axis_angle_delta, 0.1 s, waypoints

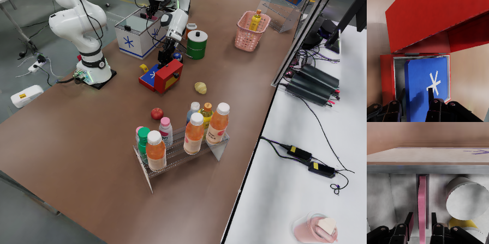R 24 32 154, -29 0 -96, 2 -100 0, 30. L 313 -310 62, -2 -72 -69, -13 -68 72, 34. Camera 867 -1152 877, -24 54 -81, 88 47 5

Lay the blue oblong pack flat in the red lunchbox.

right position: -0.1 0.0 2.3; rotation: 0.00 -1.00 0.00 5.5; gripper: 3.0
left position: 0.0 0.0 -0.1; rotation: 1.00 -0.09 -0.01 3.6; gripper: 3.3
